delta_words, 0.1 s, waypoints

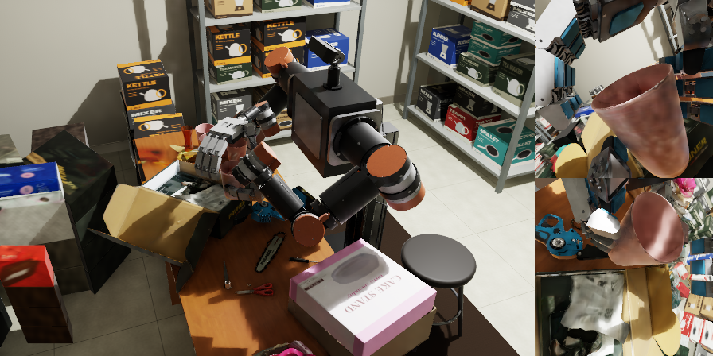R -116 990 1524, 9 99 -14, 90 -2 43, 122, tips -105 -42 147, -152 -185 137, -123 -203 134, -95 -222 131. L -120 1034 1491, -92 10 38, 39 1 92, 69, tips -101 49 144, -119 147 144, -84 151 141, -51 156 134. Camera 1305, 0 56 83, 100 0 0

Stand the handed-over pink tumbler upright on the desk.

R left 13 up 15 away 9 tipaway 0 open 6t493504501i500500500m500500500r500500500 L right 6 near 20 tipaway 0 close 3t499500500i500500500m500500500r498503501
